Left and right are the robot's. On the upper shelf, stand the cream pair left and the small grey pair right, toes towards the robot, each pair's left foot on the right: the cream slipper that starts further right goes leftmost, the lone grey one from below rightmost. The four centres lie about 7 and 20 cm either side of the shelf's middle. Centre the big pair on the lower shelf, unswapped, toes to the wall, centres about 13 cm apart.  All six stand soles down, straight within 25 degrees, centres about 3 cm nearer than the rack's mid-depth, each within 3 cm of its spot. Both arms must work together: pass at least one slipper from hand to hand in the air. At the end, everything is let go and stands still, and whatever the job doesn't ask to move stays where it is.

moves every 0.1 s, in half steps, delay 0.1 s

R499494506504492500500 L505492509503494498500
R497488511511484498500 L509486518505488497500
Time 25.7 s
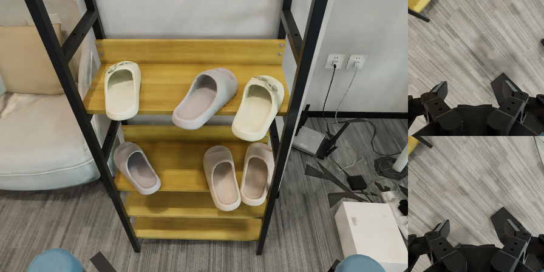C546 R563704292499600498571499430085 L439701296500600502572501431085

R496482517515476498500 L514480527510482496500
R497484514513478499500 L512482523508484497500
R495484515513476499500 L514480527510482496500
R495484515512474500500 L515480528511480495500
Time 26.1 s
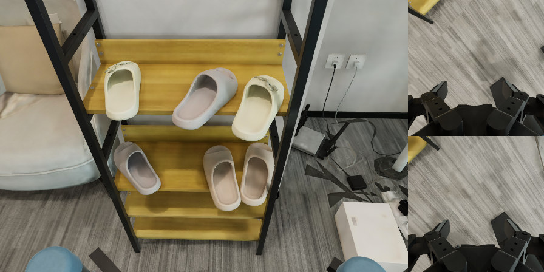C546 R563702293500600503576501436085 L440699298501600505576502435085

R494482518513472499500 L517476532515478493500
R496482517512472500500 L516478530515478493500
R495480519513470499500 L517476532515478493495
R495478519513470499500 L518474533515478493495
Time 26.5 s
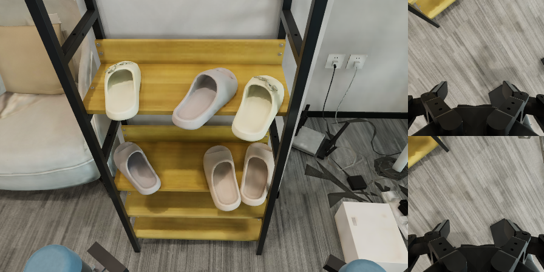C546 R562700295500600508583504445085 L442696302503599510581503442085

R496476521513468499500 L519472535516476492495
R495478519513470499500 L517474532515478493490
R495476519513470499500 L518474533516478492500
R495476519513468499500 L518474533515476491500
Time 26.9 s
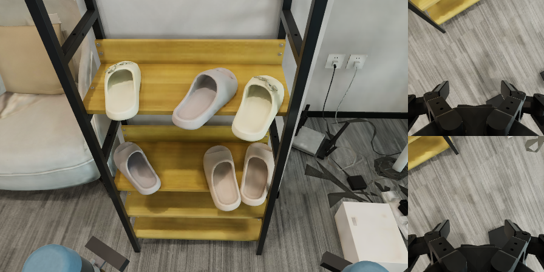C546 R562698298499599513590507456085 L444693306505598517587504450080

R496474521515468498500 L518472536517476489500
R495476519513470499500 L516474533515478491500
R496476521513470499500 L517474534515478491500
R496476521513470499500 L518474533514478489500
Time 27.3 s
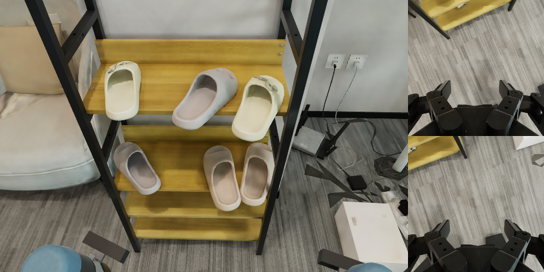C546 R561695300498598519595508468085 L446690310507597524591504459075

R496476521515468498500 L519472535514476489500
R495476519515470498500 L517474532514478489500
R495476519515470498500 L518474533514478489500
R495476519515470498500 L518474533514478489500
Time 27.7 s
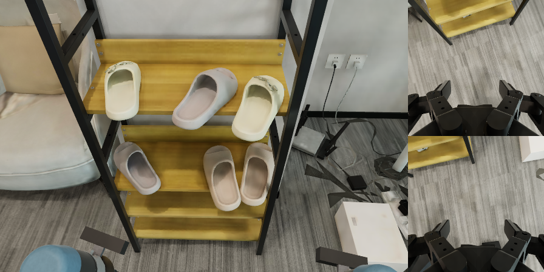C546 R561692303496597524598509481085 L448687314509595530595502468075

R496474521515468498500 L519472535516478488500
R495476519514470496500 L518474533514478489500
R496476521514470496500 L518474533515478486500
R496476521514470496500 L517474534515478486500
